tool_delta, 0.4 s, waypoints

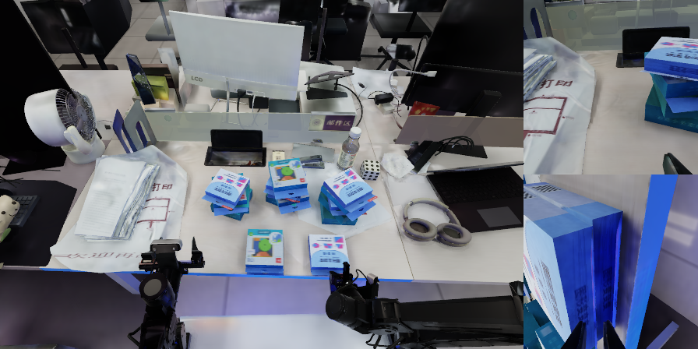R 196 814 272, -17 61 77, -2 78 -63, 12. L -255 716 340, -6 15 99, 100 7 5, 88. Camera 858, -1 77 63, 100 2 0

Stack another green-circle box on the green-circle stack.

R487451476509501498503 L500500500
